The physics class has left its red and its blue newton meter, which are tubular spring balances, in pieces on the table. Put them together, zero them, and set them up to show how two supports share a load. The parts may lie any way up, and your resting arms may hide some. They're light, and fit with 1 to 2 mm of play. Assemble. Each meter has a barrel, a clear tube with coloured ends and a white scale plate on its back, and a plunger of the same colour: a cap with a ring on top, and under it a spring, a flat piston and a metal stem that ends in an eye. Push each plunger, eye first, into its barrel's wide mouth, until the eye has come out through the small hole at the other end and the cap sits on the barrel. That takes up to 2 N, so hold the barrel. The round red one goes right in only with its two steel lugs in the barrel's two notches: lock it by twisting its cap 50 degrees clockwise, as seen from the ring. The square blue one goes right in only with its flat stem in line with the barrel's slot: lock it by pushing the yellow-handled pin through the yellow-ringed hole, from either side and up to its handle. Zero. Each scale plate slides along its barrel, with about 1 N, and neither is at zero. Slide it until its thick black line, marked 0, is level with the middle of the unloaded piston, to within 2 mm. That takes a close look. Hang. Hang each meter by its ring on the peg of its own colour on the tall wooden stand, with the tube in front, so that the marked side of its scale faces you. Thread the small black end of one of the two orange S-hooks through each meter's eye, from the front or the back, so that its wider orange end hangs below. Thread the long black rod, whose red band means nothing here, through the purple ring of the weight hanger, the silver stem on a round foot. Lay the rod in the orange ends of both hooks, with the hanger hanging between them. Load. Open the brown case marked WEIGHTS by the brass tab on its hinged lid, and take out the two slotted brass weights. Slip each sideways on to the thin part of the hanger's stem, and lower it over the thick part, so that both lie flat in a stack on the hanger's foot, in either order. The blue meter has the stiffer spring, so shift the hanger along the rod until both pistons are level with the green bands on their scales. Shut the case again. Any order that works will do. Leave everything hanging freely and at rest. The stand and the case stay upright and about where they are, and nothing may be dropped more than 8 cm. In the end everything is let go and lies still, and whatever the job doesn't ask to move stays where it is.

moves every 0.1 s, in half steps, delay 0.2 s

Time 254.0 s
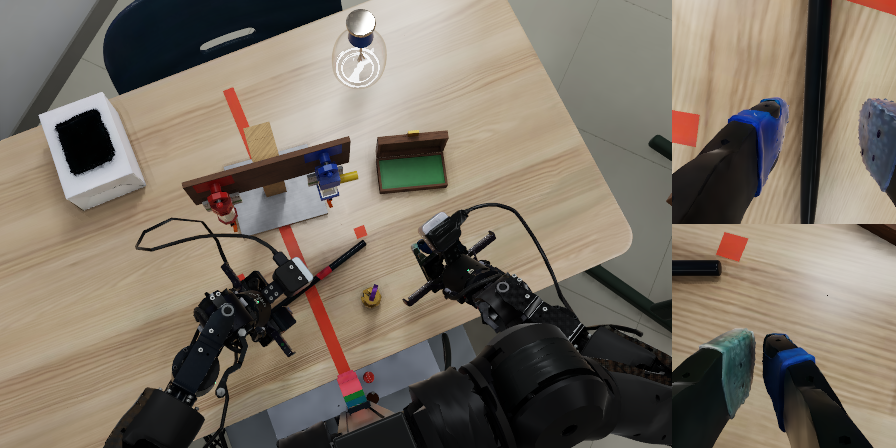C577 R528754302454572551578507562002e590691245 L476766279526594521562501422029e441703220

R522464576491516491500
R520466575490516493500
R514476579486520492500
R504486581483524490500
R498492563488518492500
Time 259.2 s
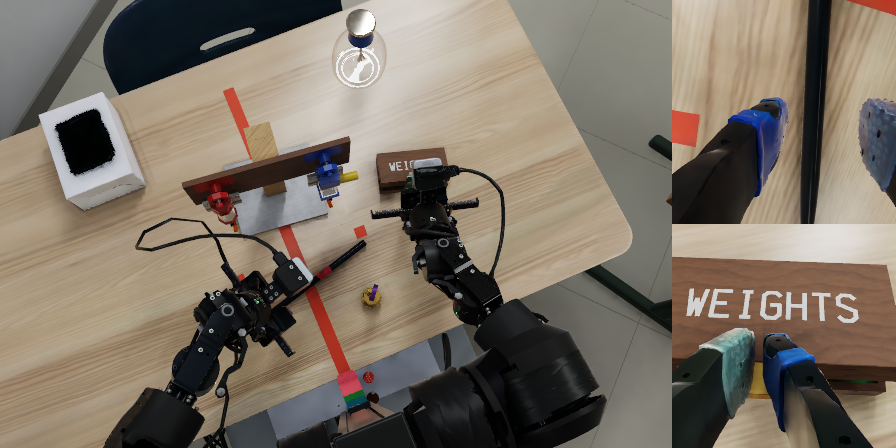C577 R529765333489559580599500514002e564711250 L476766279526594521562501422029e441703220

R509514495503502499500
R507514494
R506508496
R504502500
R504502500
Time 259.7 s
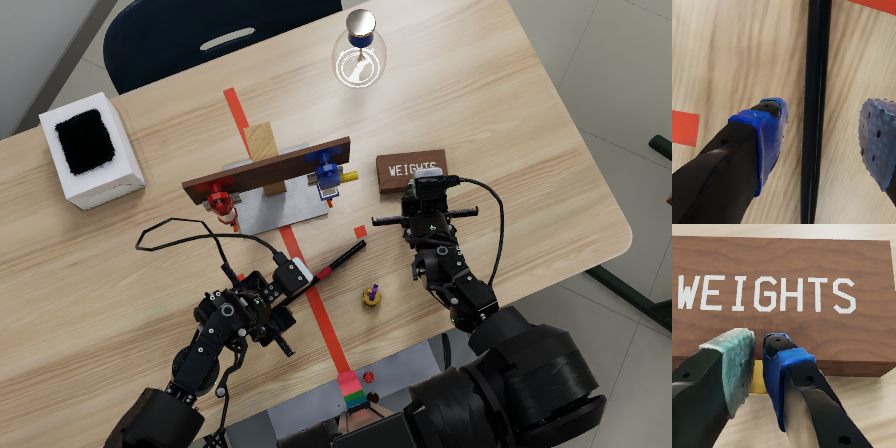C577 R530768331490558581599500512002e562712248 L476766279526594521562501422029e441703220

R505502498
R505502498
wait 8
R504486482
R508472464
R498466451499486497540
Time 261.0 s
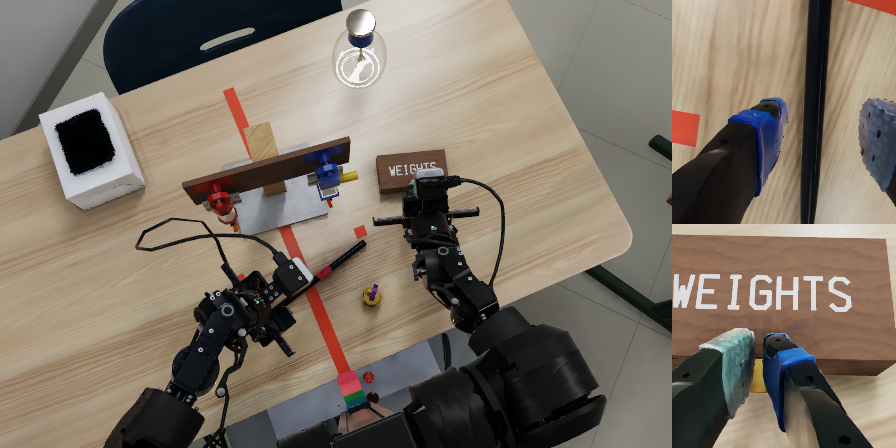C577 R530767330489558581599501512002e564711247 L476766279526594521562501422029e441703220

R491464452497472497540
R486464449497464497527
R480468447495462496507
R479470444495462496500
R479468446495462496500
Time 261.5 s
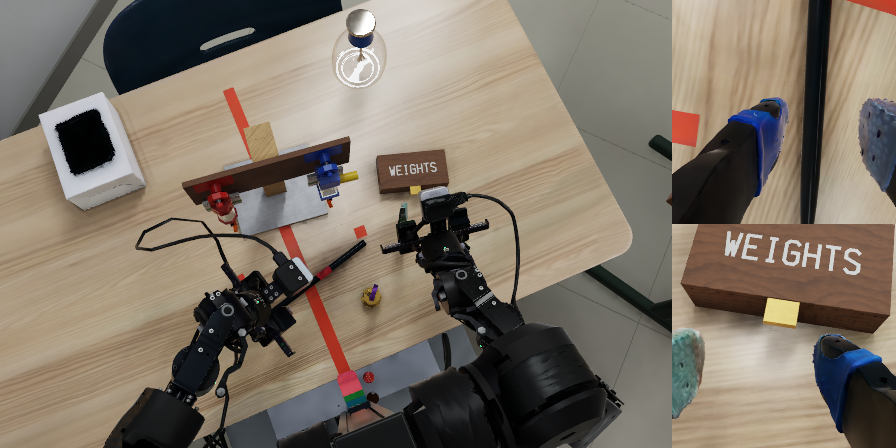C577 R529759318476560576595498532042e574705241 L476766279526594521562501422029e441703220

R481474445495462496500
R481476445495462496500
R482482443495462496500
R481486445495462497500
R482492443493462497500
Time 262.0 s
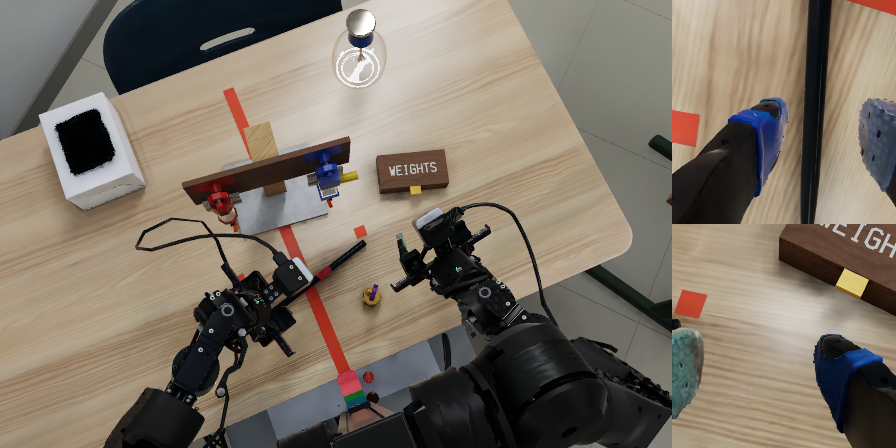C577 R526754307457563565582497557042e585697240 L476766279526594521562501422029e441703220

R483492446495462496500
R483496446495462496500e518476508
R484502444495462497500e514480508
R486504449495466497500
R490502460497472497500
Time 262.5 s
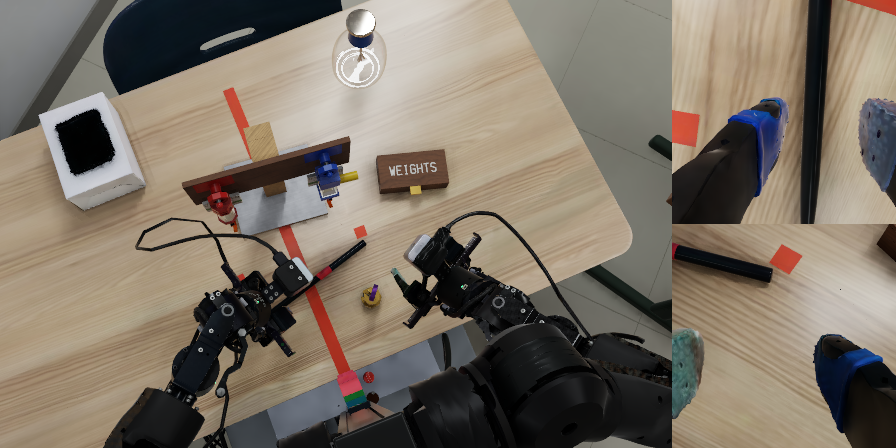C577 R522752293441567545559498581042e591690243 L476766279526594521562501422029e441703220

R489502462496478498500
R491500476498486499500
R494502480498488499500
R494500480498488499500
R492500479498488499500
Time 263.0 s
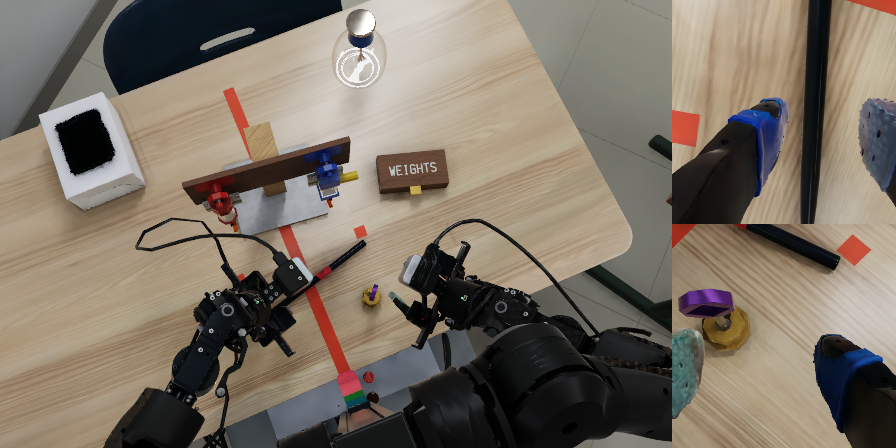C577 R520753285436570532543498590042e593687245 L476766279526594521562501422029e441703220

R493500481498488499500
R493500481498486499500
R492500483498488499500
R492500488500490500500
R494498493
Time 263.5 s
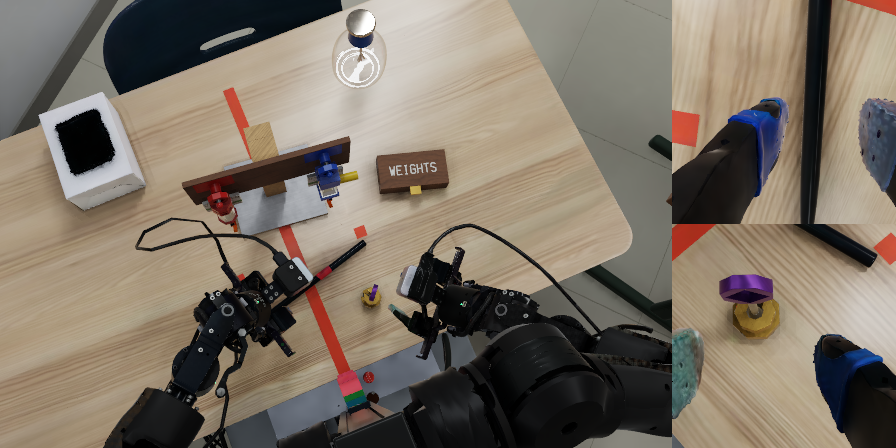C577 R519753281434571524534500594042e593686246 L476766279526594521562501422029e441703220

R496498498
R496498500
R496498500
R496498500
R497498501
hold
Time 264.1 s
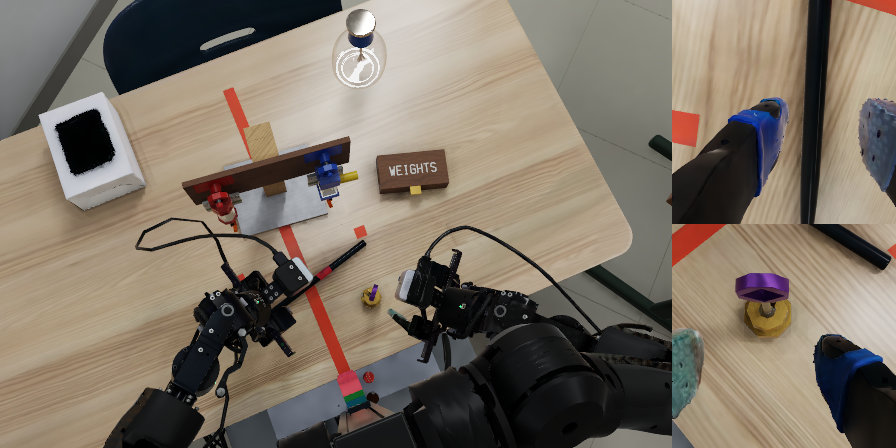C577 R519754279433571522531500595042e593686247 L476766279526594521562501422029e441703220

hold
R485512504 L507516503
R478522505 L511530505
R480526506498502499500 L515534505
R485526504 L515526507
R487522505 L513522506
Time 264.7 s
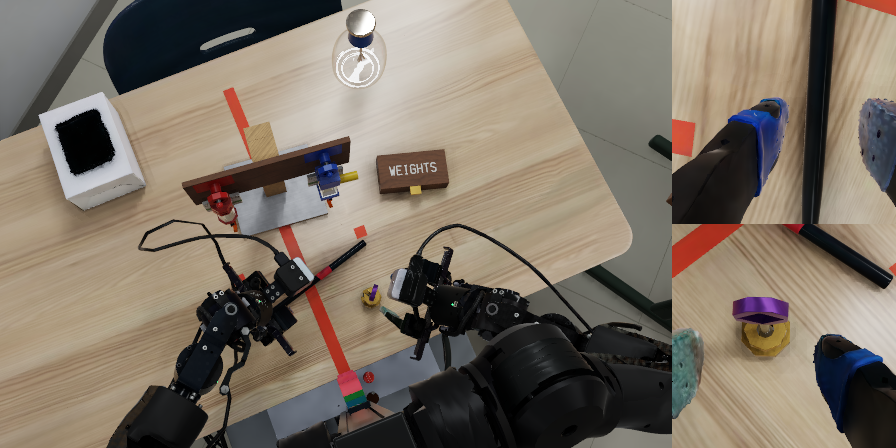C577 R515756281432570522530499595042e591690247 L476770280526594521563501422029e442704221

R490518502 L509518504
R493516501 L507516503
R493514501 L506514505
R493514501 L506514505e500498515
R493514501 L506512505e500496515
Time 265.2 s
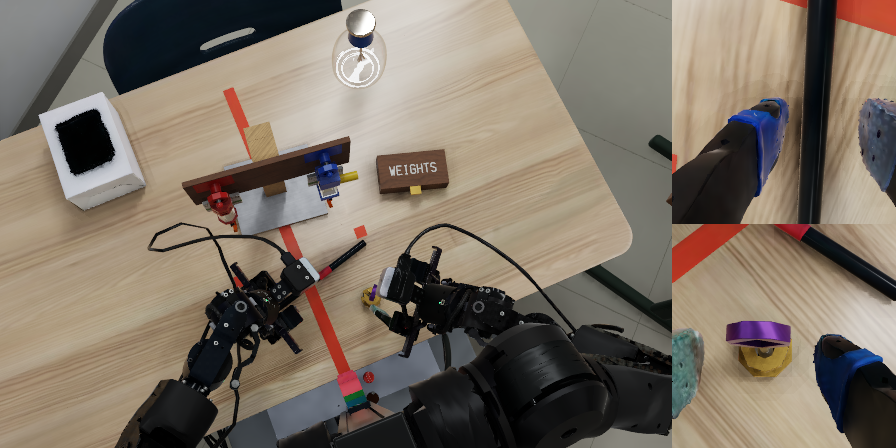C577 R512759282432570522530499595042e588694247 L478774281526594521563500422029e444706223

R495514502 L504508506
R499510502498502499469 L504504506501500498471
R503506499498502499469 L503502503501502498471
R503504499498500499482 L501500503500500500483
R503504499498500499486 L501500503500500500489
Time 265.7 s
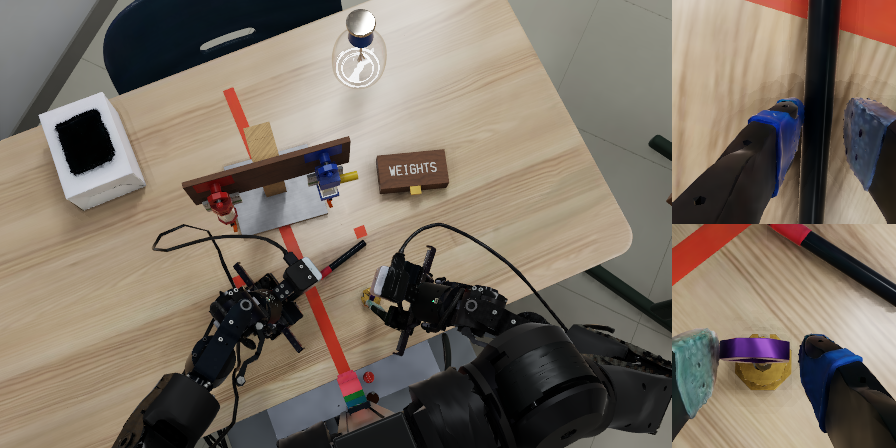C577 R511761282432570522531499595028e586696247 L479776281526594521563500422014e445705225

R503504499498500499487 L504500502500500500489
R503504499498502499486 L502500501500500500489
R503504499
R503504499
R503504499
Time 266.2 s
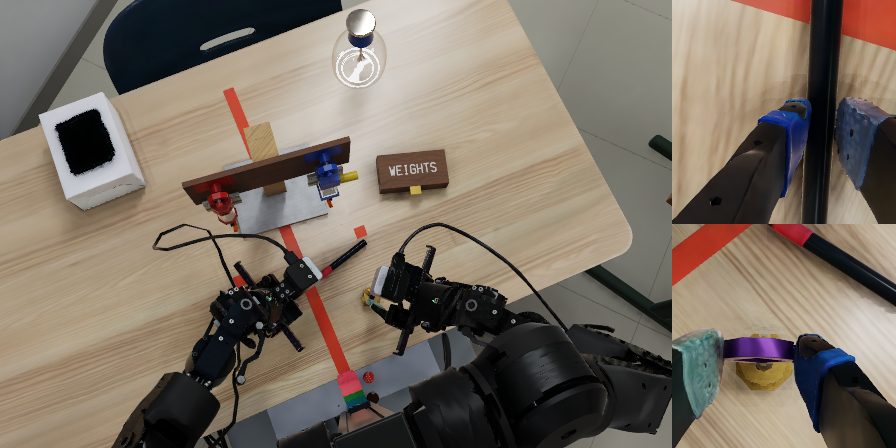C577 R510761282432570522531500595026e586696247 L479776282526594521562500422011e444705225

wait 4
R504474500501498498490 L499472502
R506444501 L497446501502500501490
R521434512502482501490 L498438508518506504490
R531436528504468502490 L493450510528510511490
R551456541507462494490 L494468504532514512490
R550464540506462496490 L498478499530516512490
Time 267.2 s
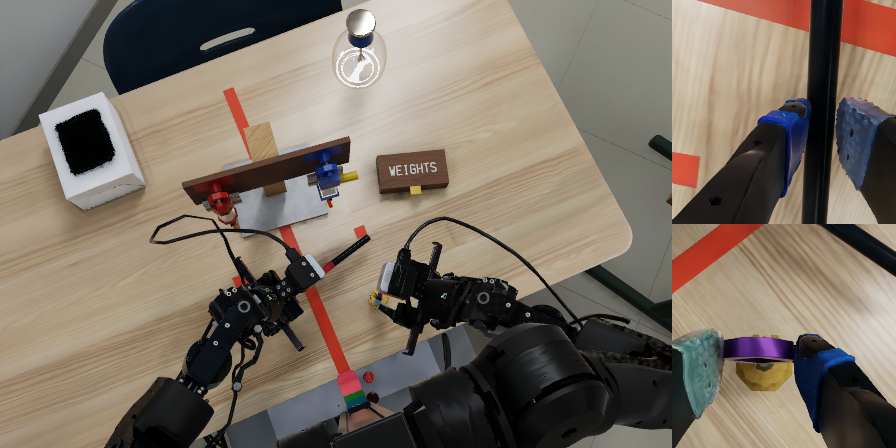C577 R515754282433573515524503597026e590691250 L479767283524593527560507420011e442704223

R533472537505468498490 L497484497530516512490
R521480532506476496490 L498482499532516512490
R485480517504486502490 L500482500532516512490
R458484505502492505490e489508524 L500482500532518512490
R461488498502496505490e494500523 L500482500530518512490
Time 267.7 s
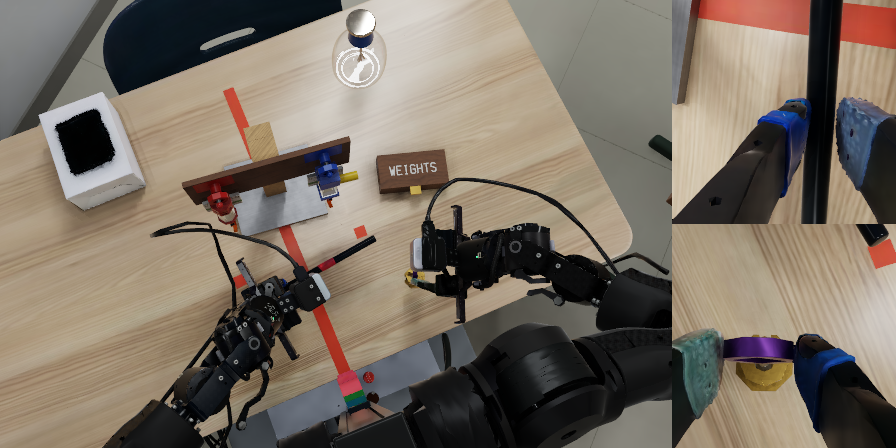C577 R525750289437578499498500600026e594681260 L479761285519583552546540420011e438701216

R477488492500496504490 L500482500530516512490e502498468
R491490496 L500482500532516512490e504500467
R489488499 L501484498530514512490
R489488499 L501484498530514512490
R489488499502498505490e501486516 L500482500530516512490
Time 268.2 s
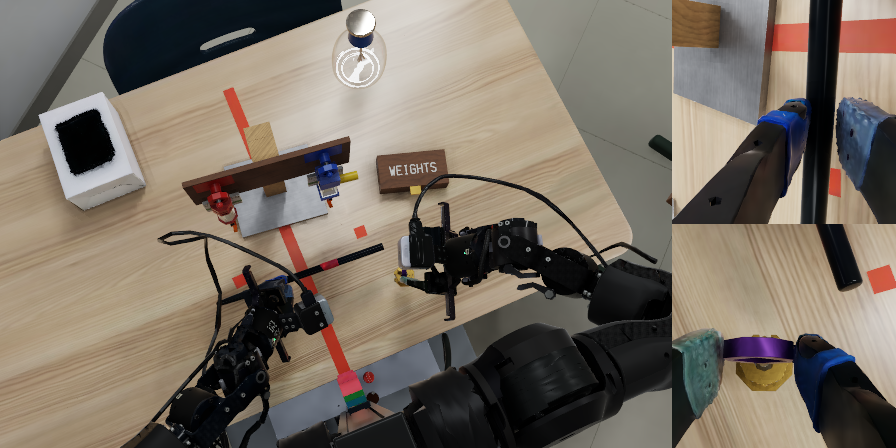C577 R521750289437577497497501600026e593682263 L478756287519569570530564429011e437700211

R491492500e501486516 L499484497529516513490
R496496498 L496486498531516514490e506500477
R496498498 L498488499527516513490e511504476
L496492498524512511490
L501492498519508507490
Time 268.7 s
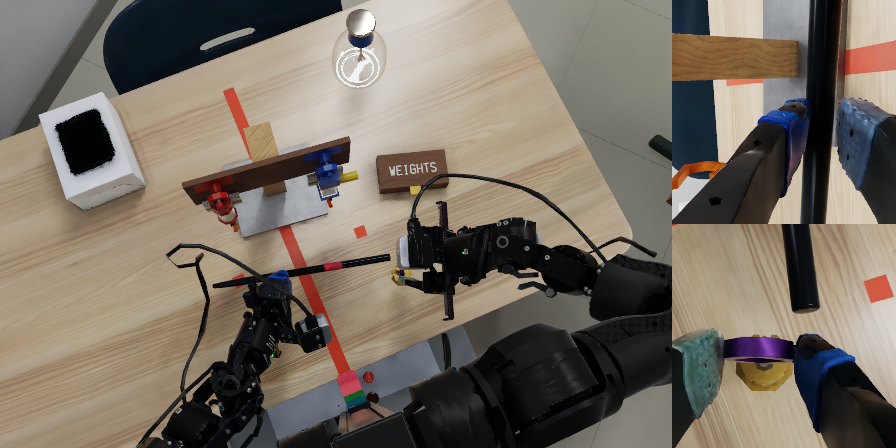C577 R520748289436577497496500600026e593680265 L479750288524549584513584447011e437699208

L500490500519508507490
Re500488513 L504488502521512507490
Re500488513 L504490500518512508490
L503496499511506505490
hold
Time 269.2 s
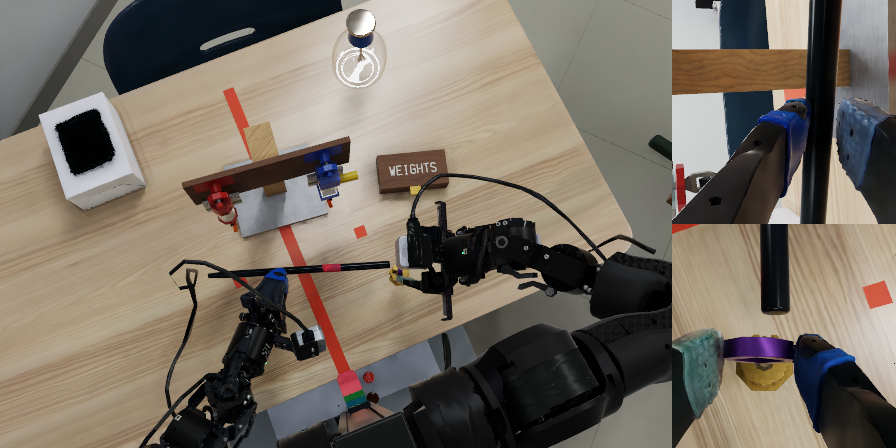C577 R520748289435576498496500600026e593680266 L479747289528534590503593464011e438700206

hold
hold
hold
hold
hold
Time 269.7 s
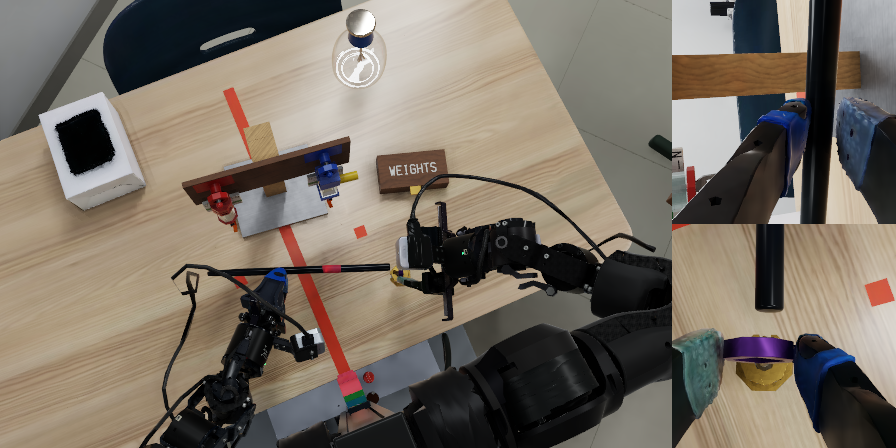C577 R520748288435576497496500600026e593679266 L479747289529532590501594467011e438700206

hold
hold
R497500501503498503490
R492500503503498508490
R490502502503498508490
R490502502503496508490
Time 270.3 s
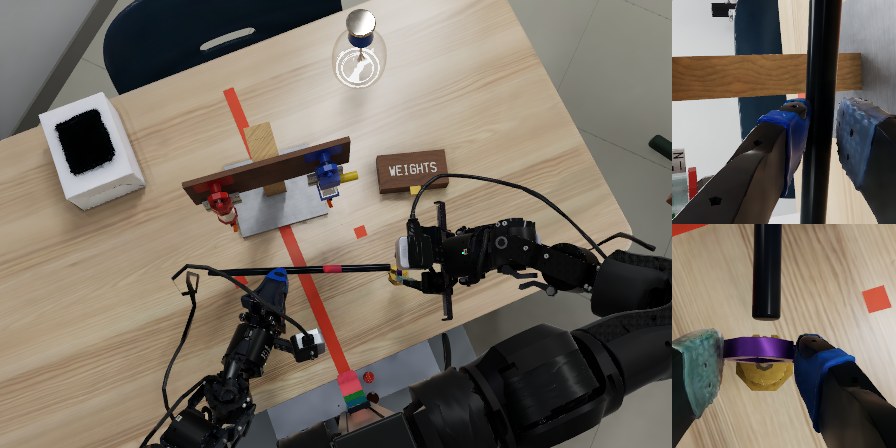C577 R520748289434575498495499600026e593679266 L479747289529531590501594467011e438700206

R483500499501498507490
R479500497
R478500494
R476498495e491508509
R479498497e492504512
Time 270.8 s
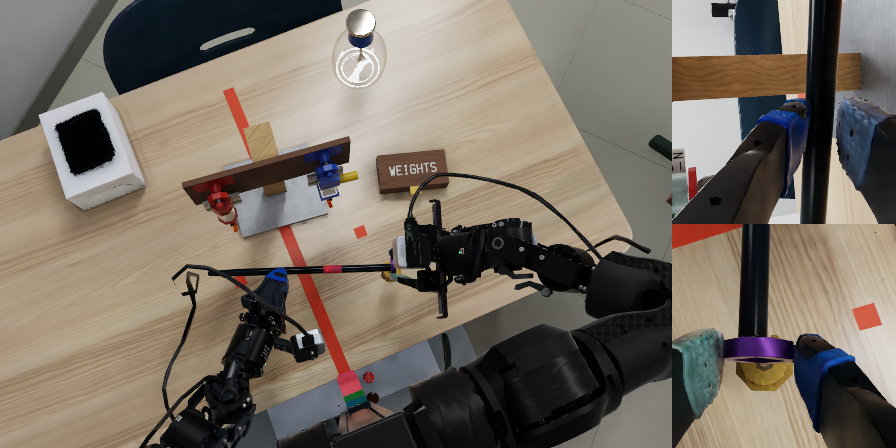C577 R517748289431572499495497600026e592681266 L479747289529531590501594467011e438700206

R482498496
R485500495
R480498495
R479498497
R486498498
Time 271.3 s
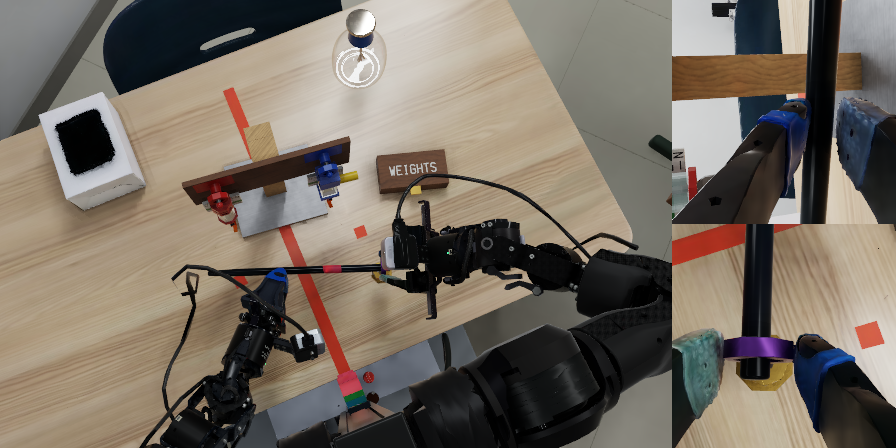C577 R513748289431572498494497600026e590683268 L479747289529531590501594467011e438700206

R492498498
hold
hold
R497500497
R497500497
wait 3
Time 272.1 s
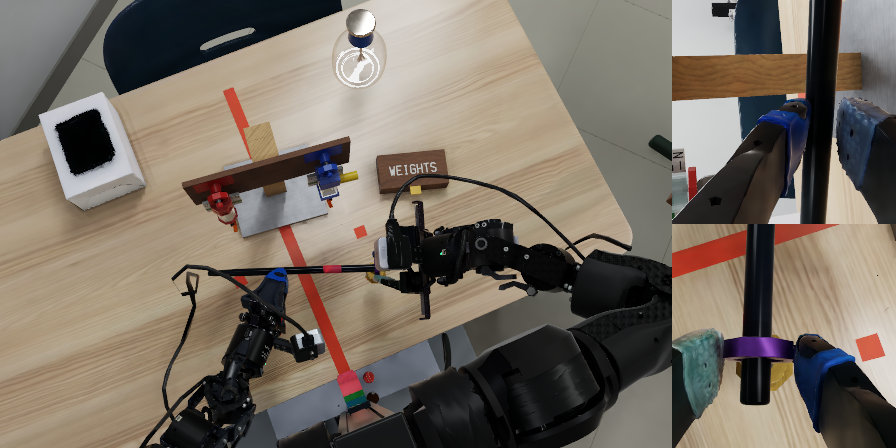C577 R511748289431572498494497600026e589685268 L479747289529531590501594467011e438700206

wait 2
R478500499
R459500499
R442496497
R445496499
R461496500
R469498501
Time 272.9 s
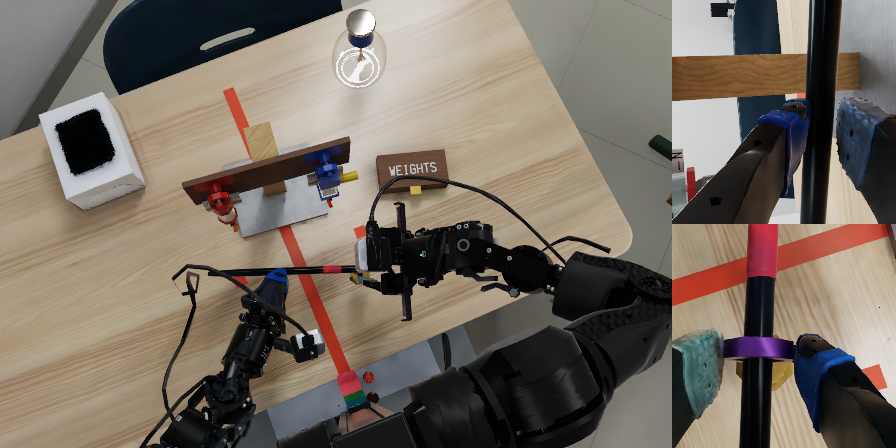C577 R502749288431572498494497600026e585691268 L479747289529532590501594467011e438700206

R473500501
R476498500
R481498502
R484500501
R484500501
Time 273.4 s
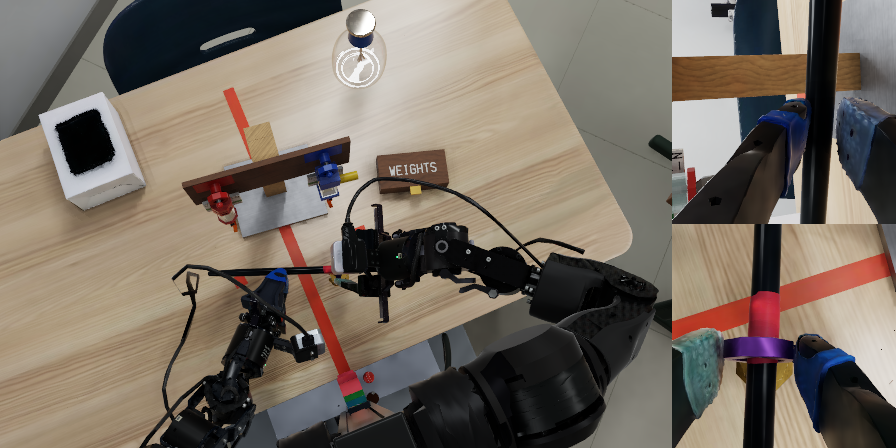C577 R496748288431572498494497600026e581695269 L479747289529532590501594467011e438700206

R484500501e490502513
R488500503e492498512
R495504502
R500508500
R501506503
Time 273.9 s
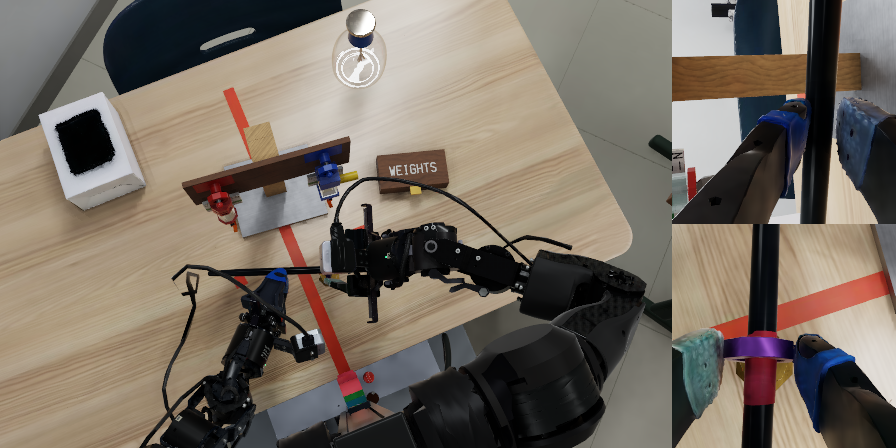C577 R493748287431572498494497600026e579696270 L479747289529531590501594467011e438700206

hold
hold
hold
R500502500498500499518
R500502500498500499518
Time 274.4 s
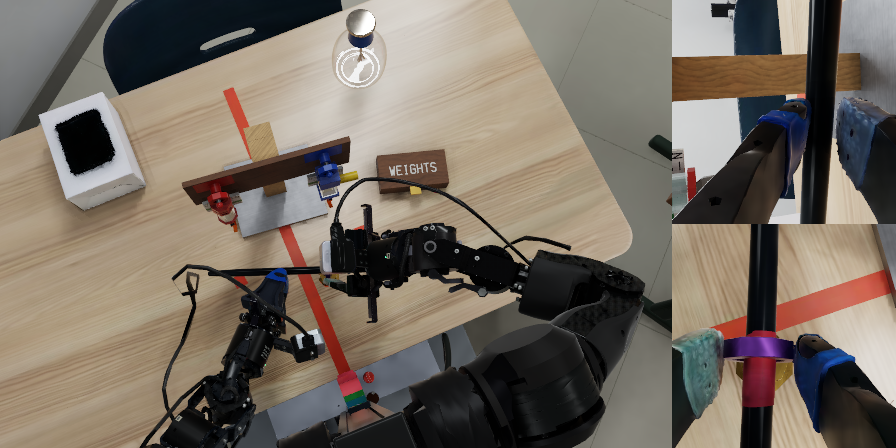C577 R493749288430572498494497600026e578697270 L479747289529531590501594467011e438700206

R501500503500500500513
hold
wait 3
R520482500
R536464499
R542454508497504503500
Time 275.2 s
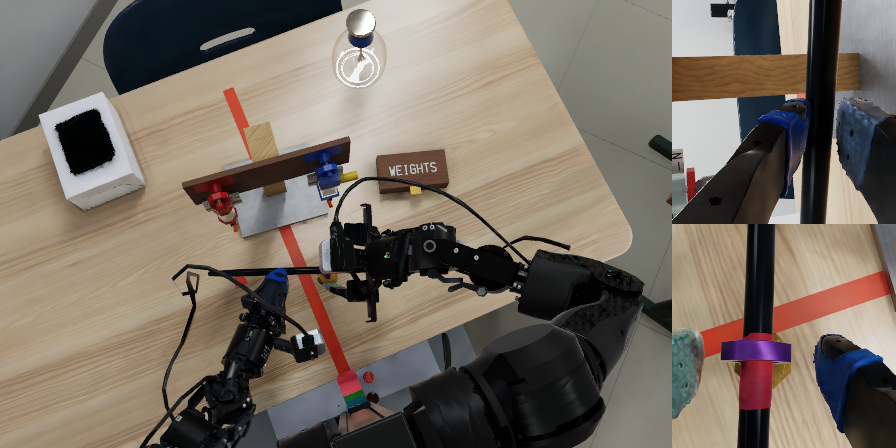C577 R493748288430571498494498600042e580695270 L479747289529532590501594467011e438700206

R538454513490510507500
R527462523483516512528
R520472529478520514528
R516478532475522515517
R520480533476522513500
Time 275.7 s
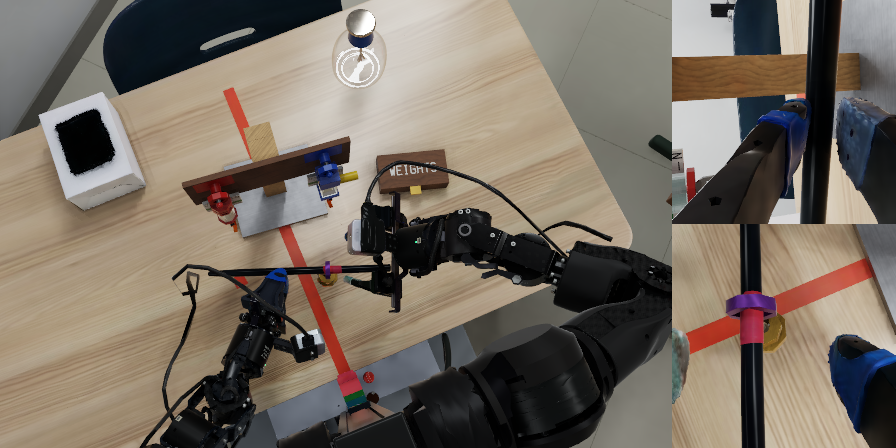C577 R500738291425566497502507600061e586687270 L479747289529532590501594467011e438700206

R518478533477522516500
R517478534477522516500 Le506504492
R518480533475522515500 Le506504492
R515480533475522515500
R516486532476522513500 L497496512504494500490
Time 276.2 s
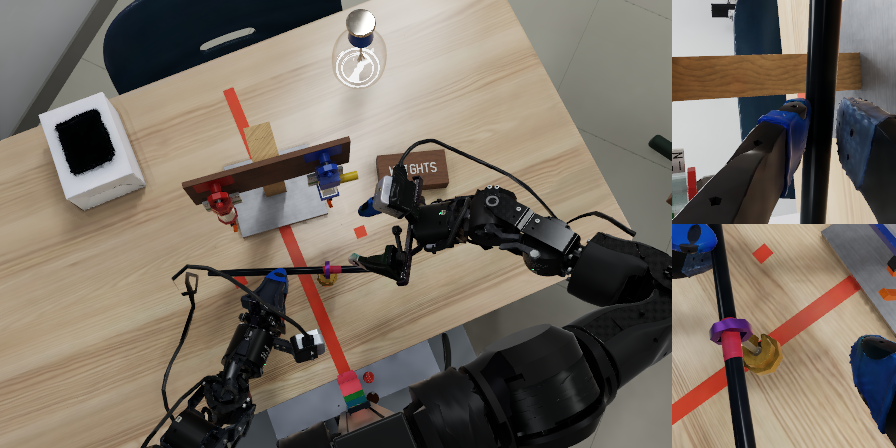C577 R503732299415553499518530594070e589684270 L479747289529531590501594467011e439700206

R516492532476522513500 L489492524510486502490
R516500532475520515500 L482484538516476503490
R516506532475522517500 L482480544521472503490
R514514533475522517500 L488482541518476499490
R513518530475522517500 L490486535513482500490
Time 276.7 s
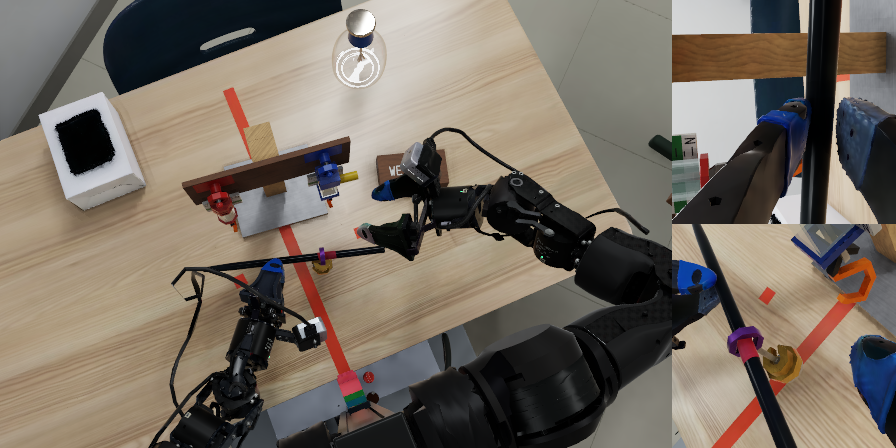C577 R507729307409542505529553580070e589684269 L476745294518525595502597474011e441703207

R514526531475522515500 L490490531509488500490
R515530529474522514500 L488492530506492501490
R515528535474526519500 L488492532
R519526540473530521500 L488492532
R521526536474528519500 L490494522
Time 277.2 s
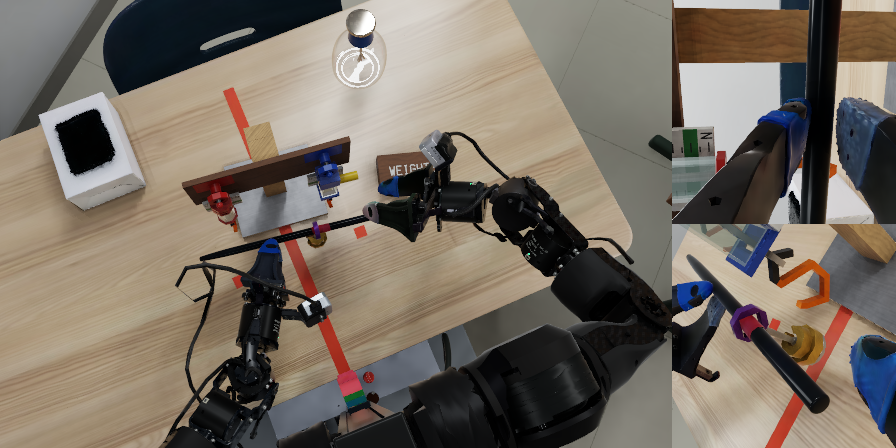C577 R509734314406531513532574559070e580698263 L474744301507518598504598482011e446707210

R515520529480522515500 L493494510
R512514527485516513500 L496496505
R508506517492508507500e465516499 L497498503
R505506513493508506500 L497498503
R505506513493510506500 L496498505
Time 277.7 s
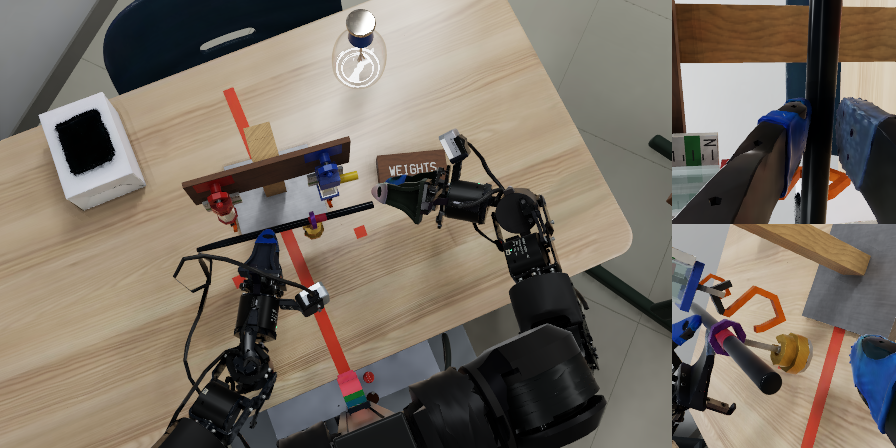C577 R512739320405523523531586541070e567709257 L473744304507517598504598483011e447707212

R508508512490510507500 L497498503
R508508512490508507500e468510503 Le506504492
R507508514490508507500e464510506 Le506504492
R504504515492510507500
R506504507497506503500 L503502497
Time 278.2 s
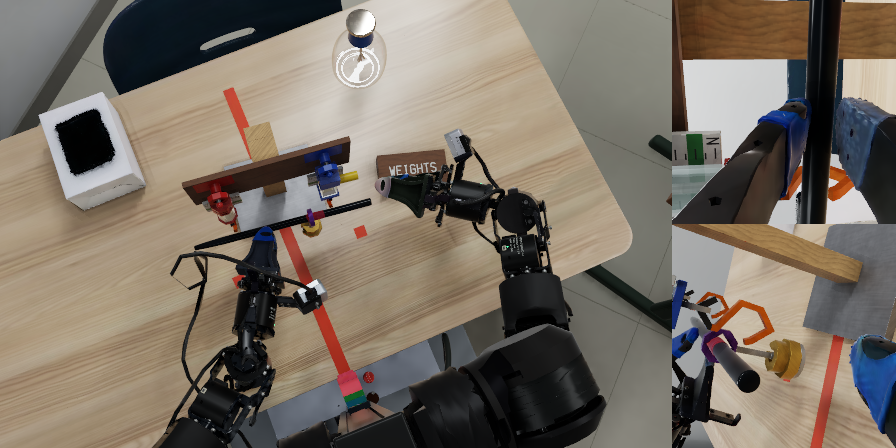C577 R513741323406521527529590533070e561711258 L472743304506517598504598483011e447708212

R502502501
hold
hold
hold
hold
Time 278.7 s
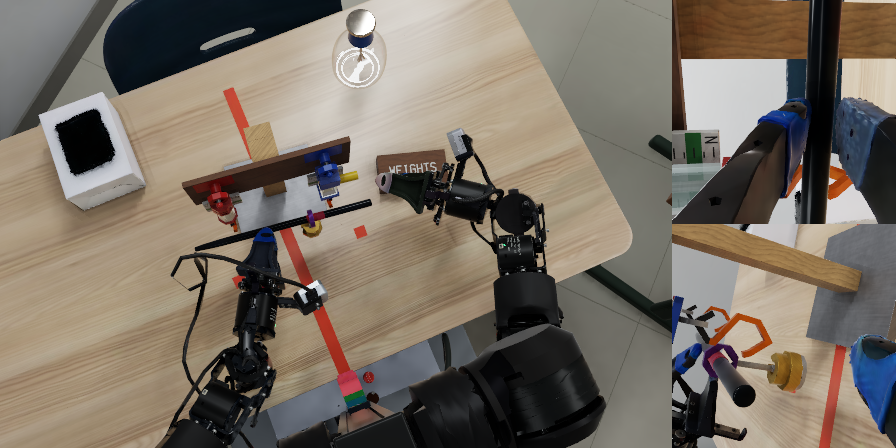C577 R514742324406519529528591530070e559711258 L473743304506517598504598483011e448708211

hold
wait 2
L499498502500502500490
L497496505
L496496509
L494494513501502498490
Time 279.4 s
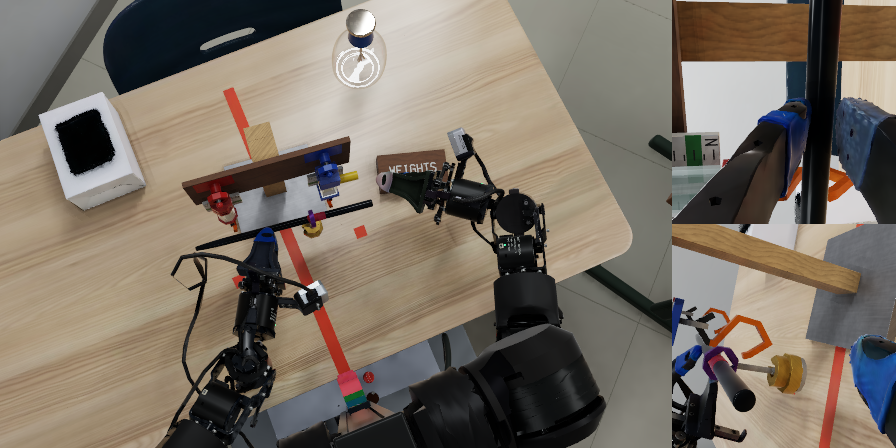C577 R514742324406519530528591530070e559712258 L473743304507517598504598483011e448708212

L492496516
L492498518
L492500518
L493498519
L493498519
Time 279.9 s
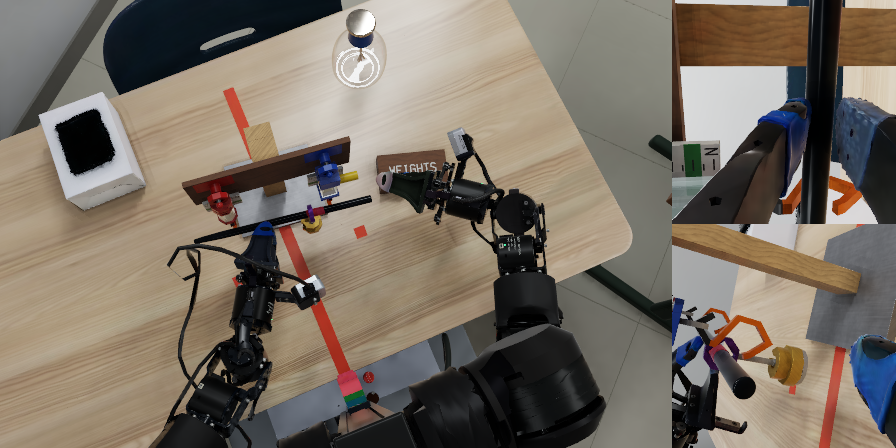C577 R514742324406519530528591530070e559712258 L472743307508517598504598482011e447708213

L493498519
L494500513
L497504507
L498506504
L498504504
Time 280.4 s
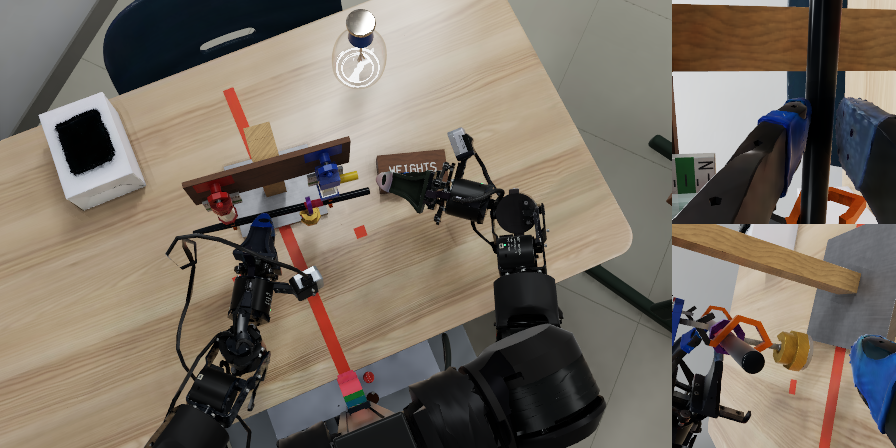C577 R514742324406519530528591530070e559712258 L472744309508517598504598482011e448708216

L498504504
L498504504
hold
hold
hold
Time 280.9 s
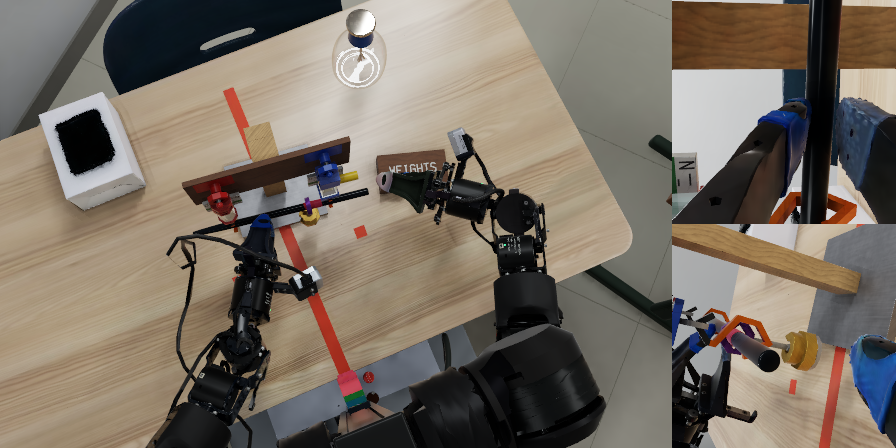C577 R514742324406519530528591530070e559712258 L471746310508517598504598482011e449709216

hold
hold
hold
hold
hold
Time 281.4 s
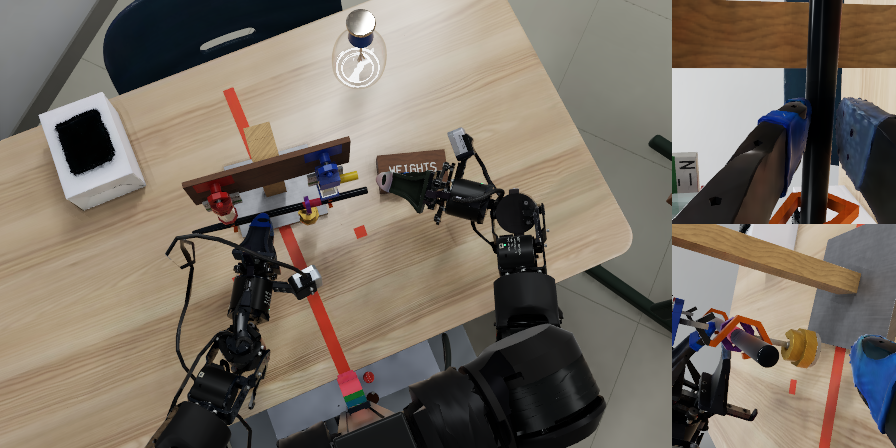C577 R514742324406519530528591530070e559712258 L471745310508517598504598483011e449709217

L500504500
L501508503
L501514503
L501516503
L500516500
L500516500
L500514500
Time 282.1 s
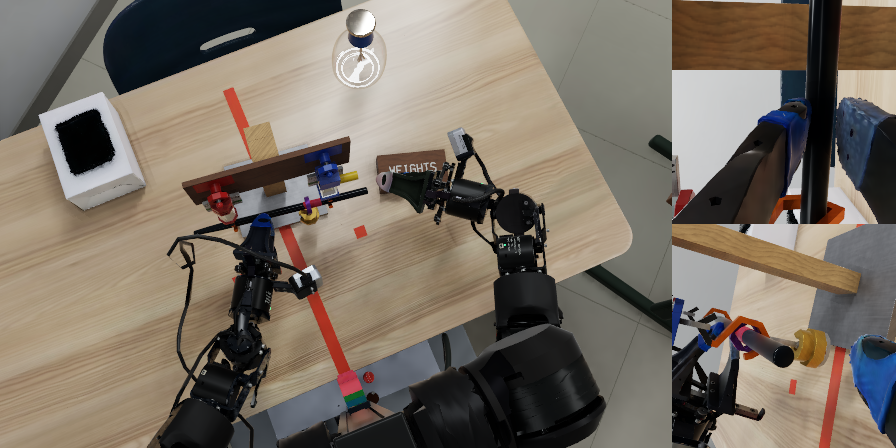C577 R514742324406519530528591530070e559712258 L471748310508516598505598483011e450709218

L500516500
L501518498
L501518498
L501512498
L501508498e510504493
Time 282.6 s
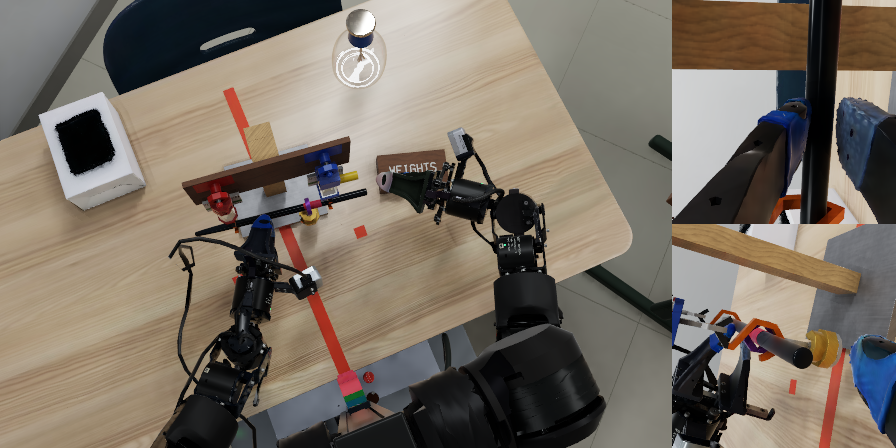C577 R514742324406519530528591530070e559712258 L471751311508516598505599484011e452710219

L499506497e508504493
L498508495
L501512494495500502490
L500510496
L500506496
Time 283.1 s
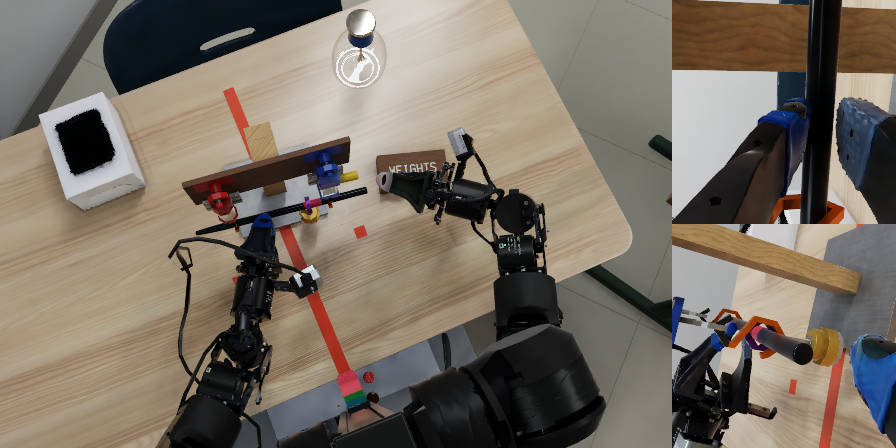C577 R514742324406519530528591530070e559712258 L471751311508515598505599484011e453711219

L499504497
L499504497
hold
hold
hold
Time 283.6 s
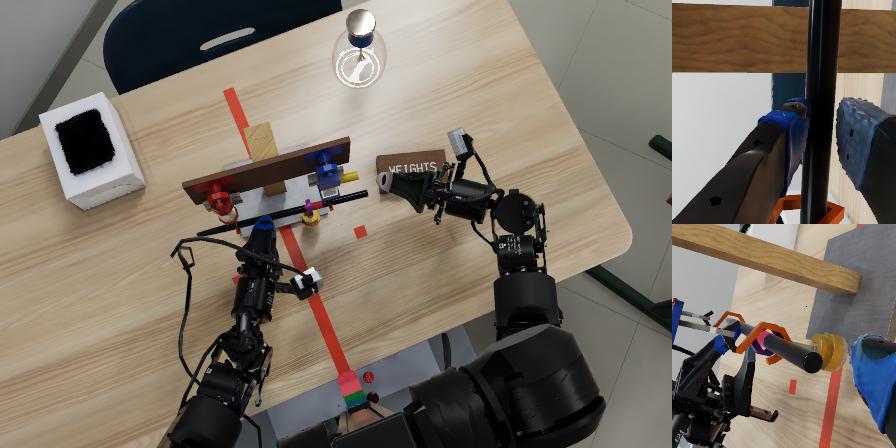C577 R514742324406519530528591530070e559712258 L471752311508516598505598483011e453711219

hold
hold
L500500500500498500519
L500500500500498500519
L500500500500500500516
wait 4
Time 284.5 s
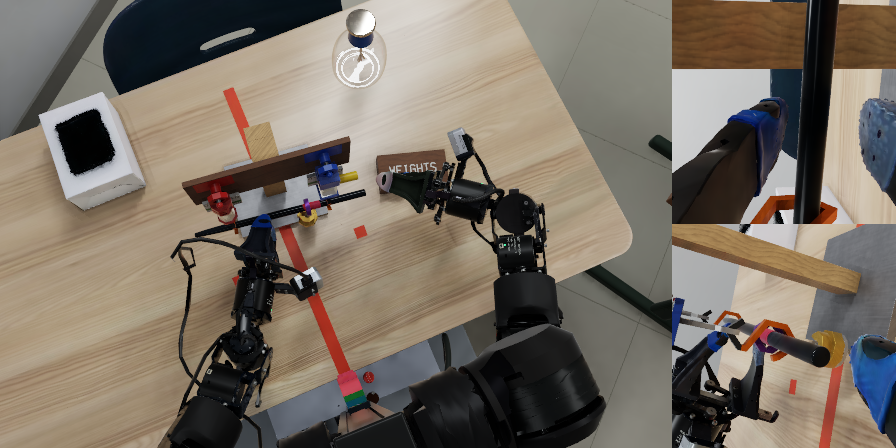C577 R514742324406519530528591530070e559712258 L471752310508517598505598483029e453711217

L499496484
L496492465
L493496453
L491500452
L494500460
L496502474
L496500480e506500478
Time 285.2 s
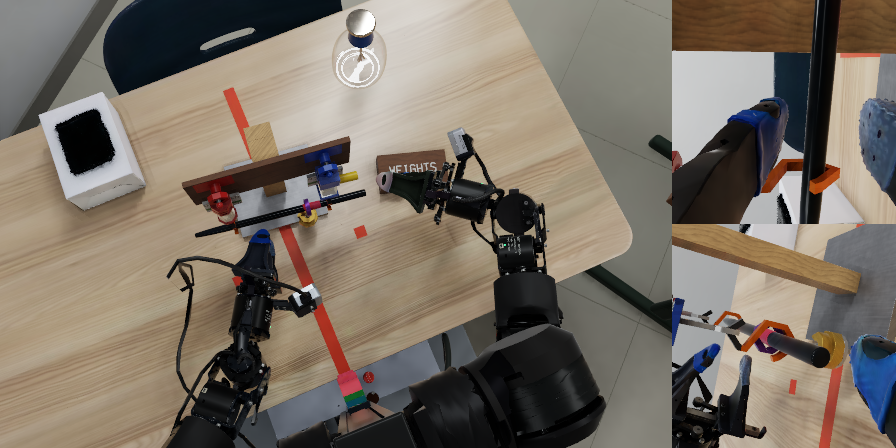C577 R514742324406519530528591530070e559712258 L471750302508517598505598483029e451709212

L498498481e506500477
L498500479
L503502479
L498500481
L498500481
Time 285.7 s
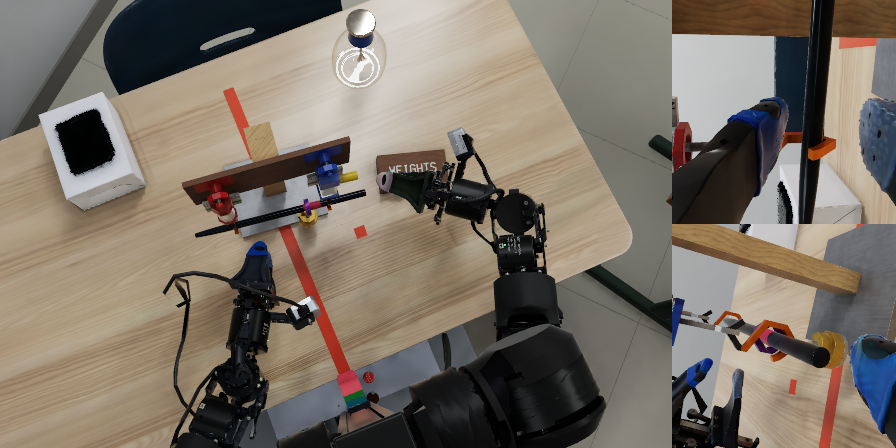C577 R514742324406519530528591530070e559712258 L470749299508516598505598483029e451709207

L497500483
L498500490
L497500497
hold
hold
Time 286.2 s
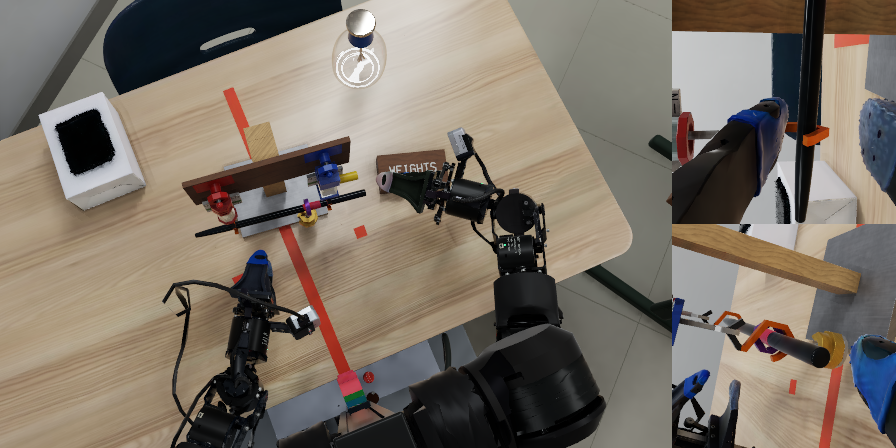C577 R514742324406519530528591530070e559712258 L471749296508517598505598482029e450708205

hold
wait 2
L502504521
L505508542
L506502540
L507498538502500501500
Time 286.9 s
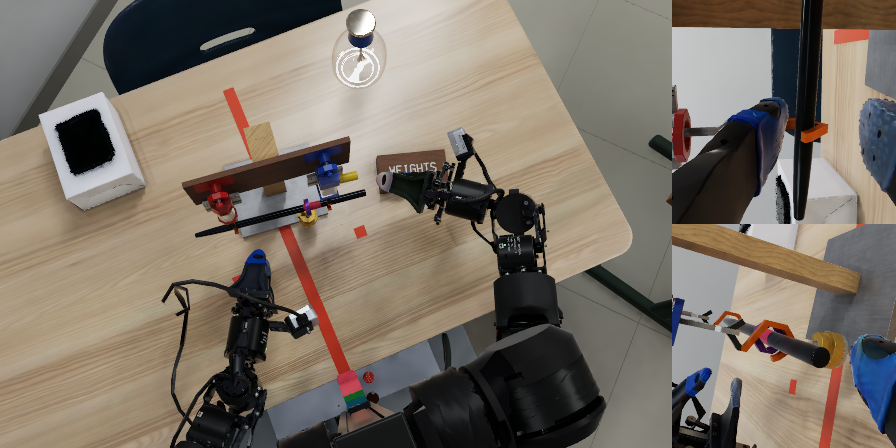C577 R514742324406519530528591530070e559712258 L470750297507517598504598482029e450708206

L506504534
L505504533
L506502529
L504502524499500502500
L505502522e517508512
